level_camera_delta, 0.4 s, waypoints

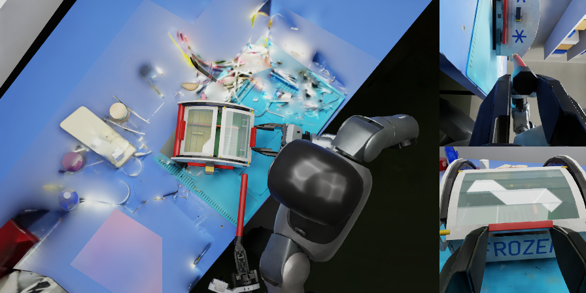R 94 1140 228, -99 8 14, 14 4 99, 50. L 46 1147 -38, -19 1 98, 0 -100 1, 20. Camera 1206, 0 98 18, 100 0 0

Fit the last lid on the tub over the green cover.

R493498501500500500457 L500500500500500500480
